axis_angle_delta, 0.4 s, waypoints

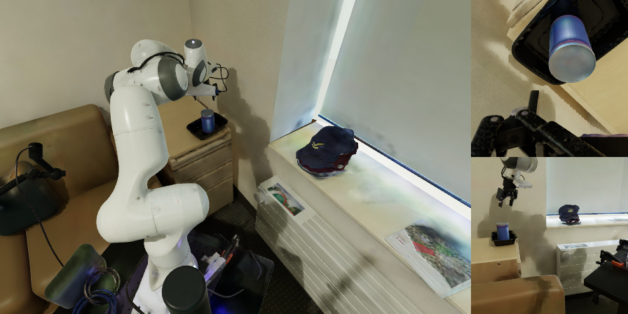R 746 285 227, 32 12 -94, -36 93 0, 88. Camera -252 -319 938, 66 29 -70, 40 -92 0

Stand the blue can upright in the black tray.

position: 0.2 0.0 0.1; rotation: 0.39 -0.89 -0.24 0.2; gripper: 8.8
